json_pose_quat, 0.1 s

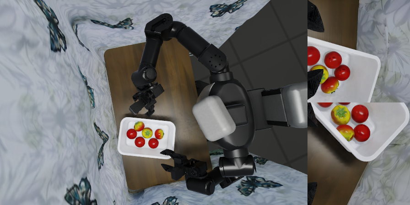R 396 -108 267, 37 20 -91, 49 -87 1, 89. L 326 205 265, 71 -17 -69, -8 -98 16, 64. Camera 321 -65 1444, -1 -5 -100, -98 18 0
{"right": {"position": [0.396, -0.108, 0.267], "rotation": [0.049, -0.944, -0.250, -0.210], "gripper": 0.089}, "left": {"position": [0.326, 0.205, 0.265], "rotation": [0.089, 0.919, -0.005, 0.385], "gripper": 0.064}}

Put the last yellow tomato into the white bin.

{"done": true}
